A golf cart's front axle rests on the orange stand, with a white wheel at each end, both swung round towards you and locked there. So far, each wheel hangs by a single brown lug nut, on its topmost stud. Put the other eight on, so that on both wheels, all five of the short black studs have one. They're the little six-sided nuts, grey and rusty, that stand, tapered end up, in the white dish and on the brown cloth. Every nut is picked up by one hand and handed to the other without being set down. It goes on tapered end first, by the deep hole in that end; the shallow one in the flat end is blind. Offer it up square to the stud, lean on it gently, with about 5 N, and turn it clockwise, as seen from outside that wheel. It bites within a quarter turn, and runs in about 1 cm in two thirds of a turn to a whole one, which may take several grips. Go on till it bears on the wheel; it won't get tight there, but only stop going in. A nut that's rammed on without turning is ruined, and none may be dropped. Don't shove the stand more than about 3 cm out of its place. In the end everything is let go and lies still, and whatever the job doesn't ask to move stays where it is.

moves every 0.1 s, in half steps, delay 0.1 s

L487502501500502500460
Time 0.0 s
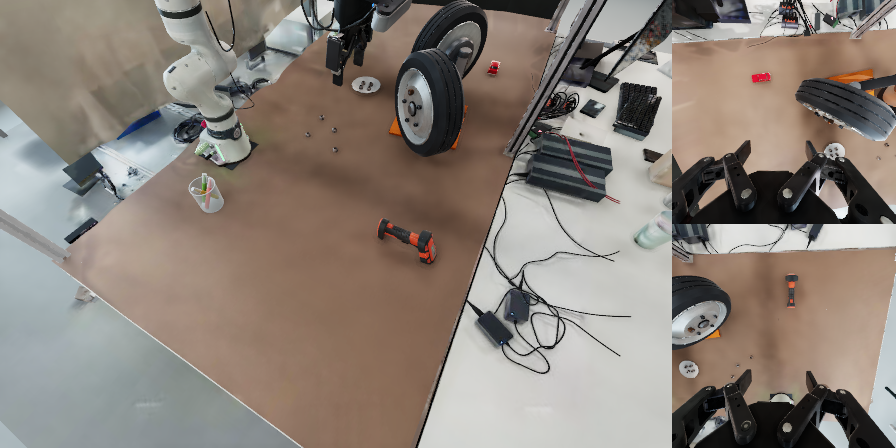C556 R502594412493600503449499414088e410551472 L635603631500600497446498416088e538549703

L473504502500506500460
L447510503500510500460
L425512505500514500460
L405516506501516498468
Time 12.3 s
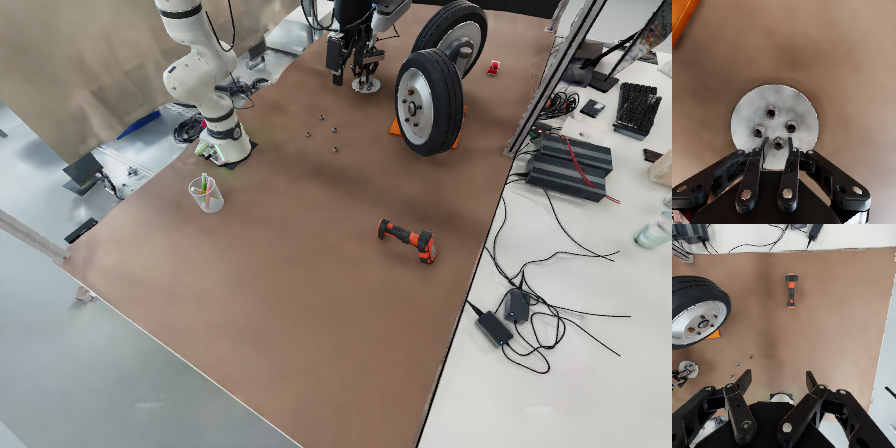C556 R502594412493600503449499414088e410551472 L526711603500600500404500471033e534557678

hold
hold
hold
hold
L501500498500500500466
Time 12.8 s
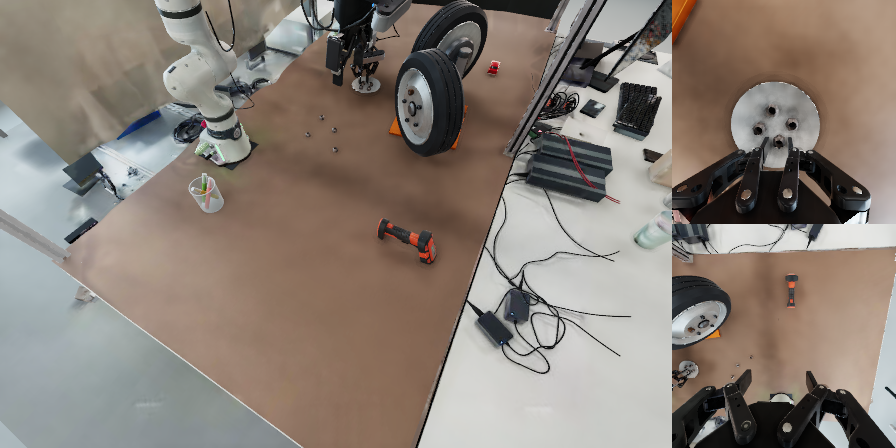C556 R502594412493600503449499414088e410551472 L526712604500600500404500471033e534557678

L501500498500500500466
L501500498500500500470
L501500498500500500479
L501500498500500500479
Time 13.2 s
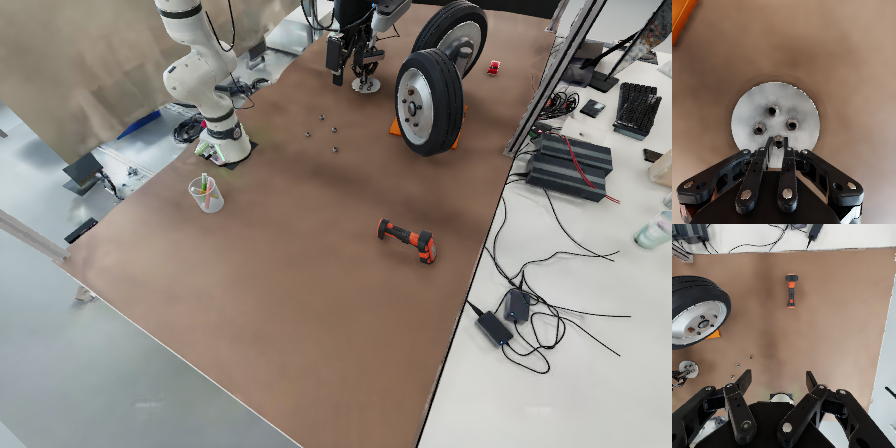C556 R502594412493600503449499414088e410551472 L526712604500600500404500471021e534557678

L501500498500500500479
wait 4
L501492498
L501484498
L500464500
L500448500
L502432501
L503424503
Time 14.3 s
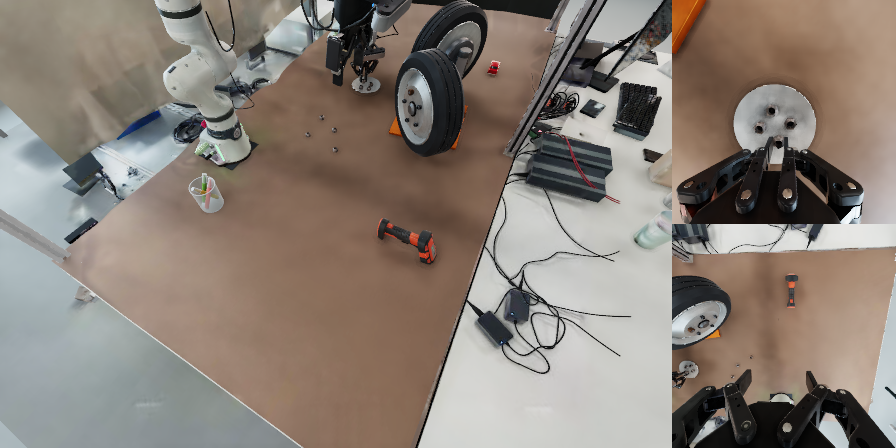C556 R502594412493600503449499414088e410551472 L526708603499600500404499471021e533555681

L504442506
L505464509
L504484510
L503496510
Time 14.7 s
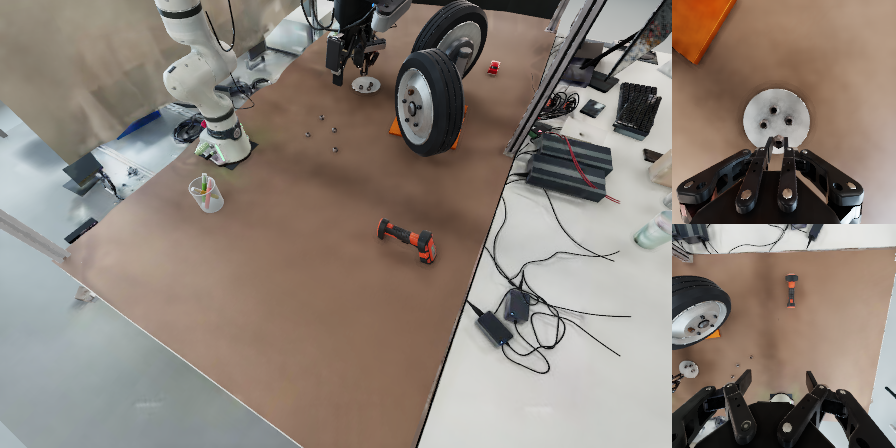C556 R502594412493600503449499414088e410551472 L526699603500600500404500471021e528552687

L502502507
hold
hold
L498498495
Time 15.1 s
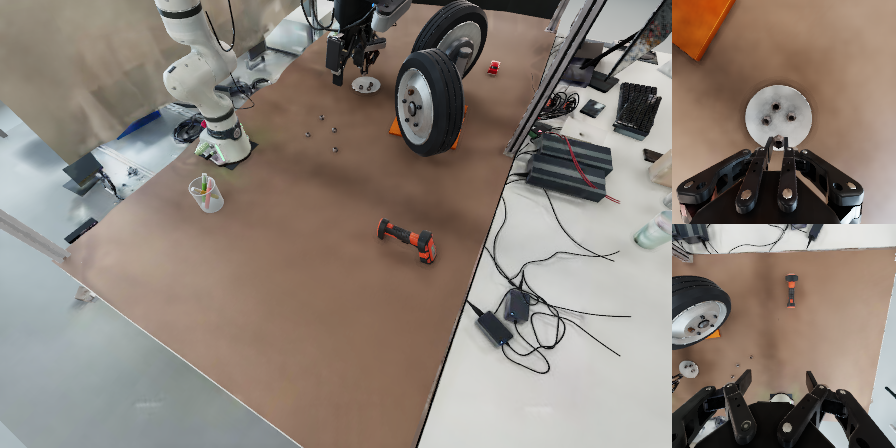C556 R502594412493600503449499414088e410551472 L527699604500600500404500471021e527551688

L498498495
L498498495
L500498496
L500498496
L500500496
L500500496
L500500496
L500500496
L500500496
L500500496
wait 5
R499506513505504493460 L499492497491496505490
R500512526510508487460 L497482497483490510490
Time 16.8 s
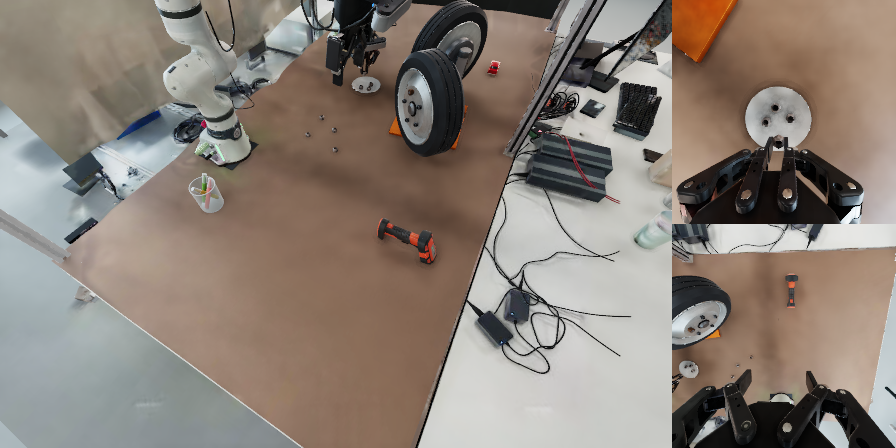C556 R502594412493600503449499414086e410551473 L526699604500600500404500471021e527551688

R500522549517512474462 L499468497473484515490
R496530569521516468472 L504456506466480516490
R488536585522516466482 L511446511466480516490
R481540596520516465493 L513440511467482513490
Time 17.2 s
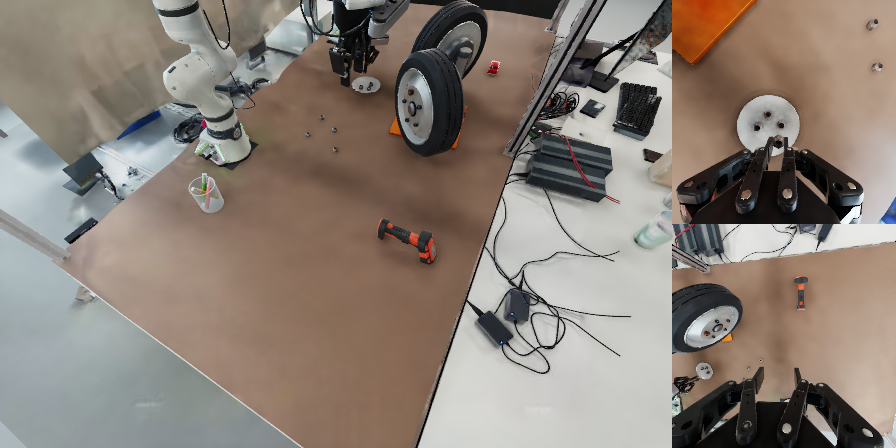C556 R505597418503599511446511416049e405549475 L524695600488598486408484464021e524550692

R478540593518516471500 L513442511472486510490
R477542596515514472500 L507444505475488509490
R479544597515512472500 L502448501476488512490
R483546603515512472500 L499450497477488515490
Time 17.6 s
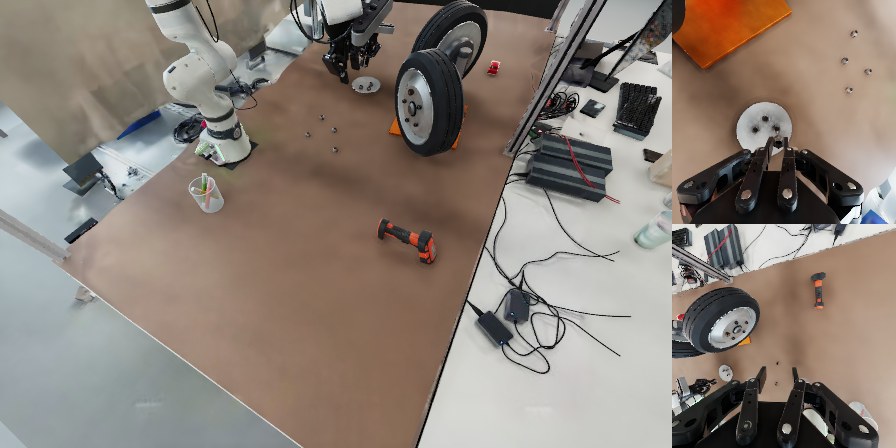C556 R504602430518596520444526421046e393547483 L525687598482593469414470459021e516548699

R484536584511510478500 L499464502483492510490
R486536585511508478500 L496464499484492513490
R489534588511508477500 L491462496484492518490
R492538596515508474500 L488456491481490520490
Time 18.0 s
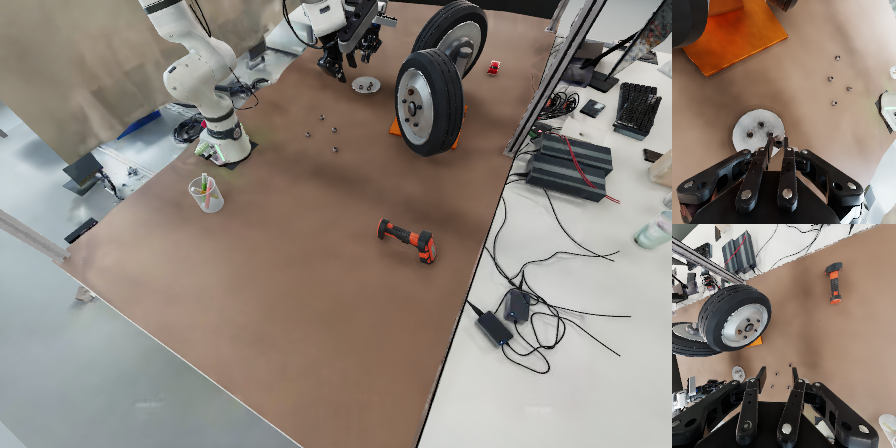C556 R503607442528593525445537425046e383547490 L526681596479589458418461457021e513547704

R491532578511506478500 L490460494484494518490
R490532580511504477500 L487458489482494519490
R491532582512502475500 L487456484480494522490
R494536592513502473500 L485452479479492526490
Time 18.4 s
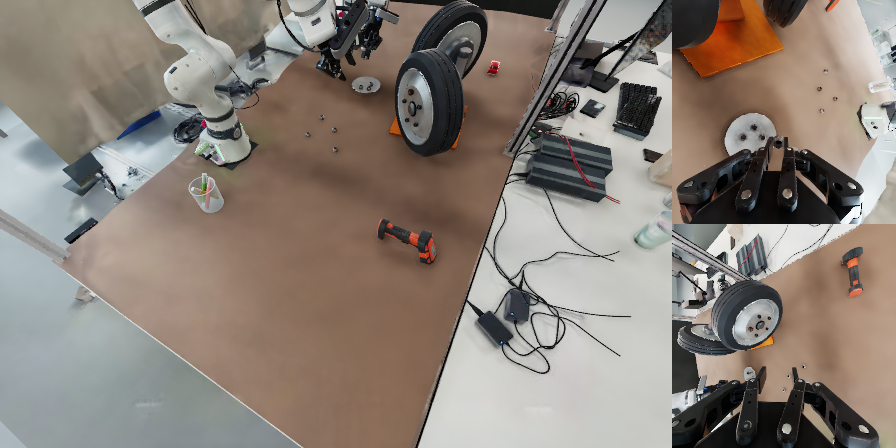C556 R503612453538587531447548430046e375548495 L525676595475583450424451457021e512547707

R492530574509502478500 L488460482483494521490
R491530578509500478500 L487458478481494520490
R492530581512500475500 L486456475480494522490
R494532590515500474500 L485452473479492526490
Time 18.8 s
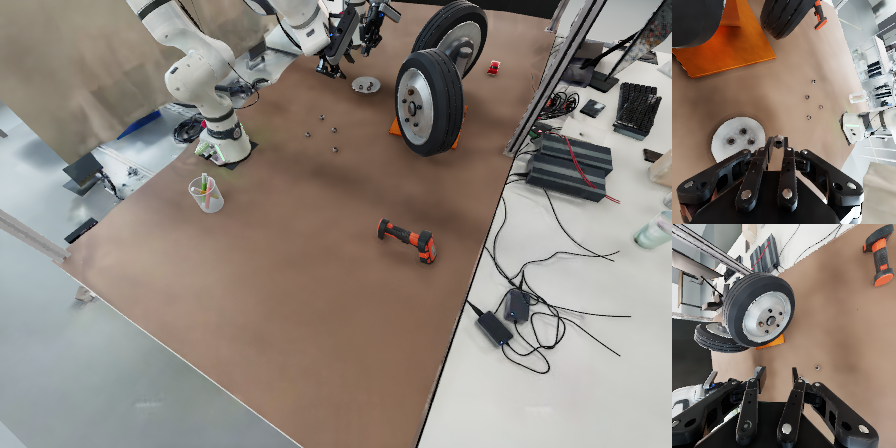C556 R504617465546581537452557434046e368549497 L525671592470575441432440459021e511546709

R493528572511500478500 L487460478483494521490
R490528574511498478500 L488458476481494520490
R492528579513498477500 L487458473480494522490
R495530588516498476500 L487454469479494526490
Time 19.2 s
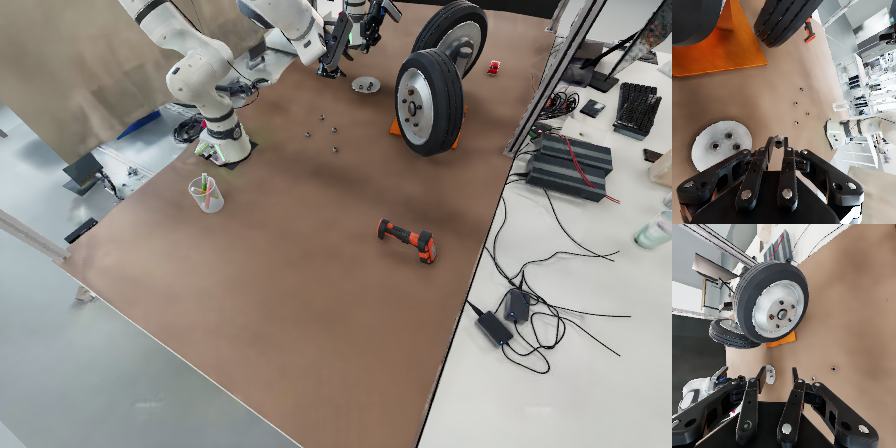C556 R504622476553573543459567438046e362551498 L523666588465566433440430462021e511546711

R494526569512498481500 L491462475483494521490
R494526571512496481500 L491462473482494523490
R497526574514496480500 L490462470480494524490
R498528585517494479500 L488458465478494528490
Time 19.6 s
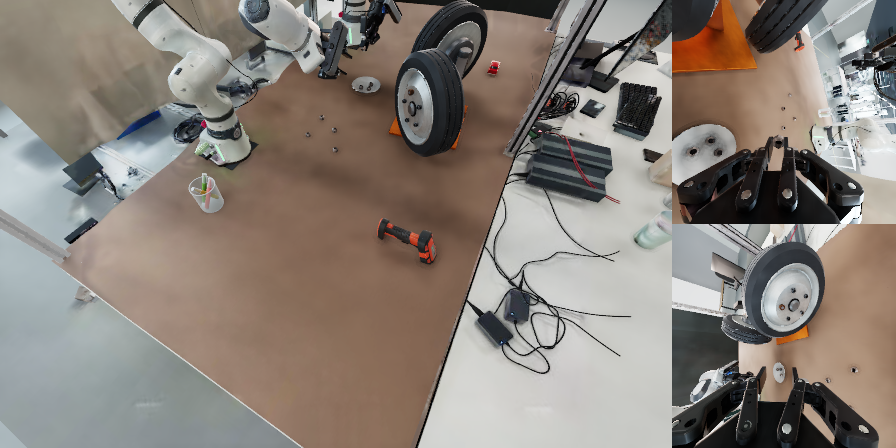C556 R504626488558564550466575443046e359552497 L522661584462556427449421466021e512546711

R497524568513496484500 L494468472483496521490
R497526568513496484500 L495472470484496524490
R502524572515494484500 L492474465483496526490
R504528583519492484500 L491474458480496529490
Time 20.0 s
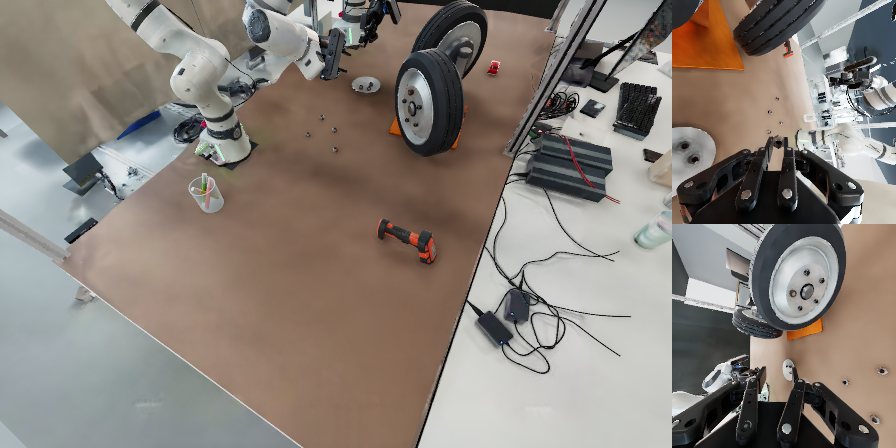C556 R504630499560555558474582449046e358552494 L520655581458545421459413473021e513546711

R505526564514494486500 L495482464484496524490
R507530565515494489500 L497488464484496524490
R510530568517494490500 L497488464483496526490
R511532580520492488500 L495488464480496529490
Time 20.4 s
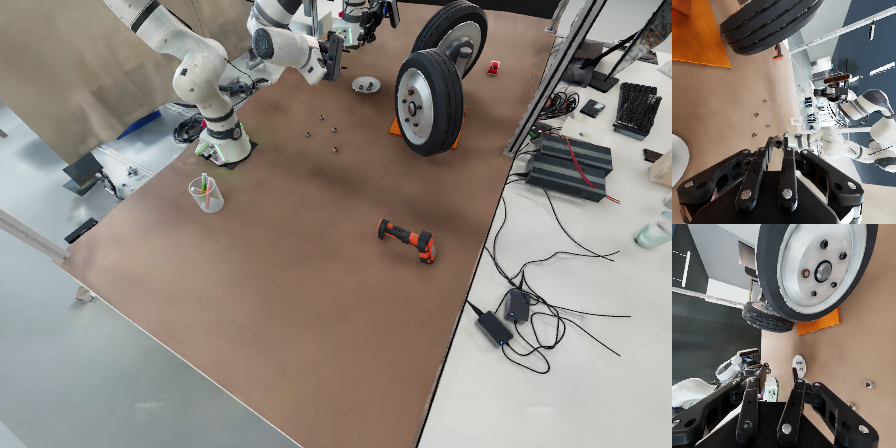C556 R504634511561545565482588456046e361551491 L518651576456533417469407480021e515546708

R508528566517492490500 L497494469484498524490
R509528570519490490500 L498498471484498524490
R511526575521490491500 L498498471483498526490
R515526588523488490500 L498498471482498529490
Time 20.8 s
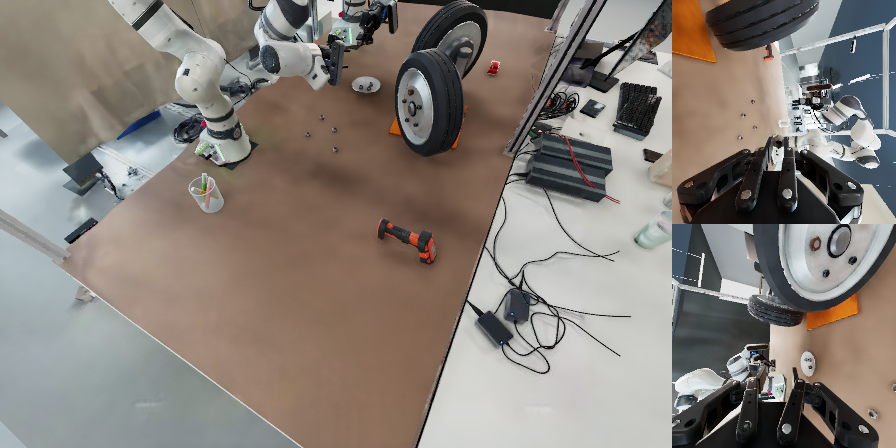C556 R505638521560537571487592463046e368549488 L516649572454520414480403487021e519547703

R513522572518490492500 L501502477486498525490
R518524574518490492500 L502506479487498521490
R525520579521490491500 L503504482487498521490
R529520591524488492500 L500502483487500523490
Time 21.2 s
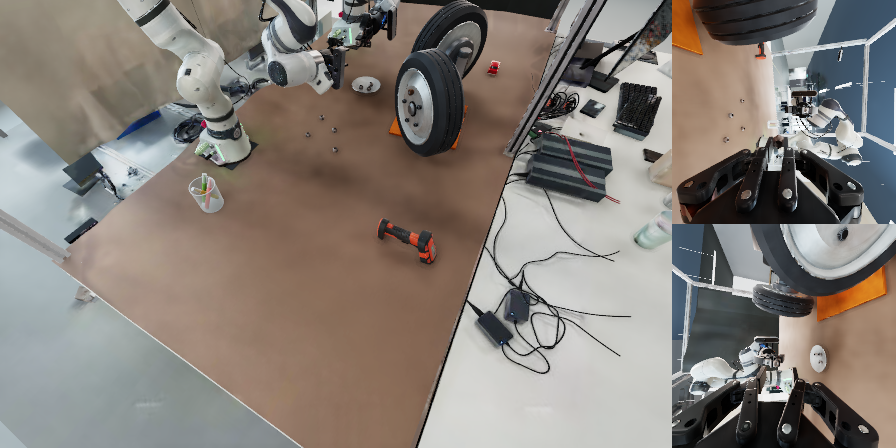C556 R505642532557527578492596473046e377547487 L515648570453509412491401495021e523548698

R528520576519490495500 L503504486489500517490
R532522577519490495500 L506506490493500512490
R537520581522492494500 L506506491497500507490
R537518590526490493500 L505504493
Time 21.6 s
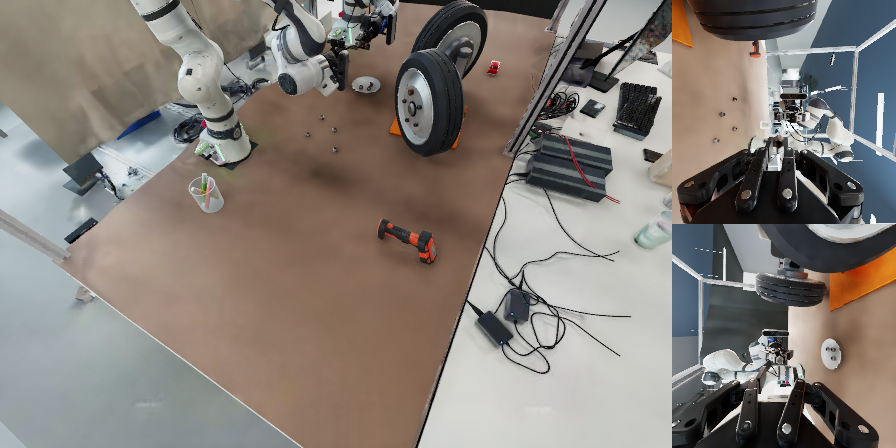C556 R506645543553517583496598483046e390546488 L515649569453502412498400499021e527549694

R532518571519492495500 L504502495
R534518565517494496500 L503502497
R537512560517496496500 L503502499
R535506559517496496500 L503504499
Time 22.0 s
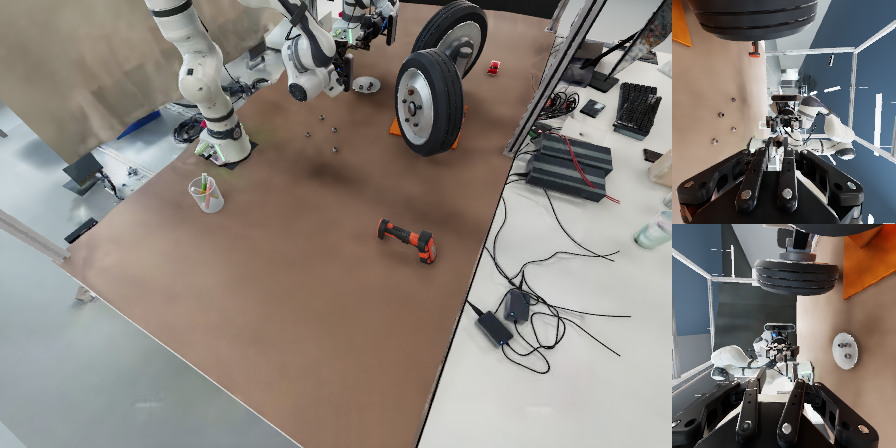C556 R509648554549507587498600493046e403548489 L515648568453501412499400500021e527550693

R531504553514496497500
R529504546510498497500
R528502537506500496500
R524498533
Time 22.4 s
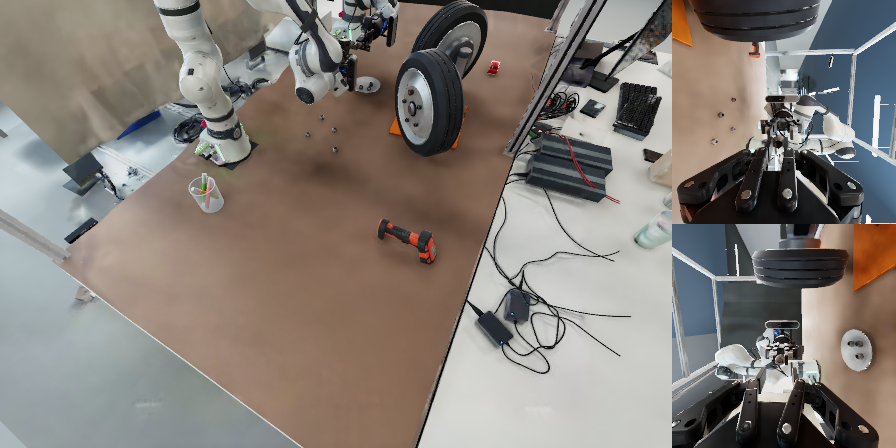C556 R511649560547502588498600498046e411550490 L516649568453500412500400500021e528550692

R521496530
R519496527
R517496522
R517498522
